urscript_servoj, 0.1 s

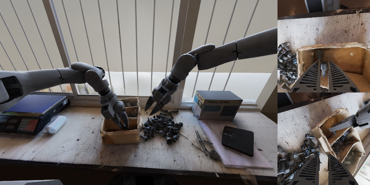R joints 32 -48 -128 -107 15 7 42, 287 -40 160, 20 42 -88, 53 71 46, 28. L joints 4 49 88 -84 15 -55 -59, 250 103 84, 0 -34 -94, 2 94 -34, 23. Base. Camera -238 26 565, 88 -1 -47, -2 -100 -2
servoj([0.5659, -0.8387, -2.2348, -1.8608, 0.2613, 0.1171, 0.7284]) # right
rq_move(195) # right
servoj([0.0652, 0.8631, 1.5394, -1.4741, 0.2665, -0.9682, -1.0309]) # left
rq_move(206) # left
set_base([0.000, 0.000, 0.0000])

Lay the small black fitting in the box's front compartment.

servoj([0.5361, -0.8711, -2.2211, -1.8359, 0.3258, -0.0257, 0.7650]) # right
rq_move(193) # right
servoj([0.1214, 0.8379, 1.5309, -1.4244, 0.3635, -0.9746, -0.9542]) # left
rq_move(255) # left
set_base([0.000, 0.000, -0.0001])
